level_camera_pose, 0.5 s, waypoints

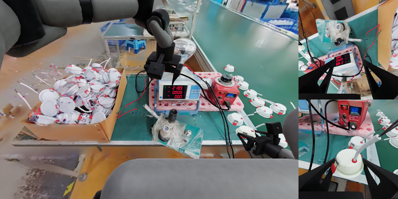R 451 515 279, -19 44 88, 98 1 20, 74. L 49 280 379, 0 100 -1, -93 0 36, 79. Base. Camera 556, 0 72 70, 100 0 0
R613629320481544588598501520074 L512570345500600499407500536079 B500500500

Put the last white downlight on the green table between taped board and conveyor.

R612632321482543588598501520054 L512570345500600499407500536080
